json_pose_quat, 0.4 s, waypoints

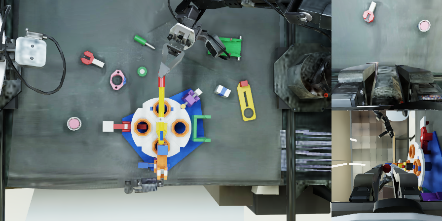R -11 -30 156, -92 40 2, -3 -1 -100, 16. L -7 287 241, 0 -8 -100, -100 0 0, 25. Camera -122 0 852, 3 -6 -100, 0 -100 6
{"right": {"position": [-0.011, -0.030, 0.156], "rotation": [0.595, -0.589, -0.376, 0.397], "gripper": 0.016}, "left": {"position": [-0.007, 0.287, 0.241], "rotation": [0.029, 0.707, -0.706, 0.029], "gripper": 0.025}}

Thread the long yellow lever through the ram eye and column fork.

{"right": {"position": [0.011, -0.026, 0.153], "rotation": [0.596, -0.591, -0.369, 0.399], "gripper": 0.000}, "left": {"rotation": [0.028, 0.706, -0.707, 0.029], "gripper": 0.026}}
